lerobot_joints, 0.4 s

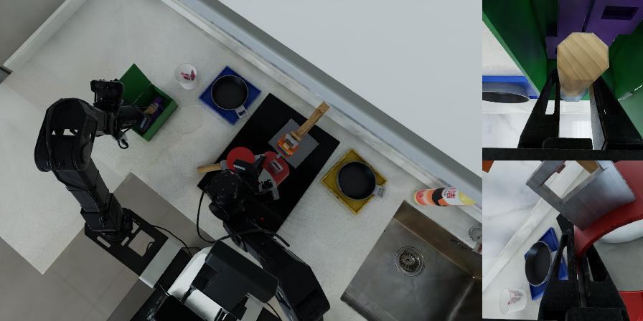R joints 67 128 -85 -30 -71 66, 365 64 188, 91 -9 -41, -37 -60 -71, 4. L joints 36 99 -35 -16 -27 -151, 310 471 67, 50 -2 -86, 7 100 1, 21. Camera 235 47 900, 14 9 -99, 56 -83 0
{"right_j1.pos": 66.9, "right_j2.pos": 128.2, "right_j3.pos": -85.5, "right_j4.pos": -30.4, "right_j5.pos": -71.1, "right_j6.pos": 65.6, "right_grip.pos": 4, "left_j1.pos": 35.9, "left_j2.pos": 98.8, "left_j3.pos": -35.5, "left_j4.pos": -16.0, "left_j5.pos": -27.1, "left_j6.pos": -150.7, "left_grip.pos": 20}

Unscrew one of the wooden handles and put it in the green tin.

{"right_j1.pos": 67.6, "right_j2.pos": 130.1, "right_j3.pos": -85.0, "right_j4.pos": -38.8, "right_j5.pos": -72.0, "right_j6.pos": 55.9, "right_grip.pos": 0, "left_j1.pos": 35.1, "left_j2.pos": 101.8, "left_j3.pos": -33.3, "left_j4.pos": -20.9, "left_j5.pos": -26.6, "left_j6.pos": -151.2, "left_grip.pos": 0}
